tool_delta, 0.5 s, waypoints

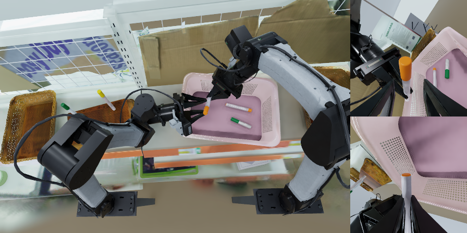R 76 609 322, -57 81 -13, 75 45 -49, 11. L 44 592 274, 99 -2 14, 9 84 -54, 43. Camera 760, -7 92 38, 100 7 0

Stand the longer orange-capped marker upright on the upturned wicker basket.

R500500500500500500489 L499498514501498500488
